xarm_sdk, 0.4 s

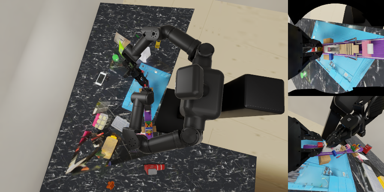R 304 -105 89, -72 51 -47, 66 27 -70, 30. L 284 -63 97, 10 -38 -92, 96 27 -1, 19. Camera 245 211 1259, 4 -19 -98, -98 -21 0
right.set_servo_cartesian([303.5, -104.7, 89.2, -124.0, -32.2, 74.2])
right.set_gripper_position(238)
left.set_servo_cartesian([284.4, -62.8, 96.6, -179.6, 22.8, 105.9])
left.set_gripper_position(153)

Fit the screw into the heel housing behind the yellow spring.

right.set_servo_cartesian([311.1, -110.7, 95.1, -124.4, -32.3, 74.1])
right.set_gripper_position(367)
left.set_gripper_position(98)
